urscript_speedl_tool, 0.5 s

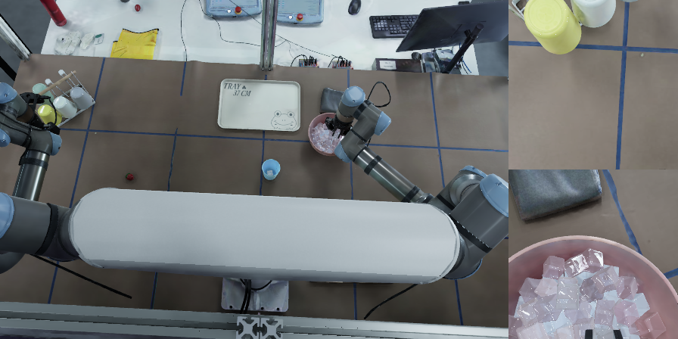R 367 1532 752, 0 100 0, 91 0 -42, 21. L -798 1404 666, -1 100 -4, 100 1 1, 88. Camera 1633, 1 93 36, 100 -1 0

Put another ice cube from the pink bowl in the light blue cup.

speedl(in_tool([-0.021, -0.016, -0.039, 0.00, 0.00, 0.00]), a=5) # right
rq_move(255) # right
speedl(in_tool([0.000, 0.000, 0.000, 0.00, 0.00, 0.00]), a=5) # left
rq_move(0) # left
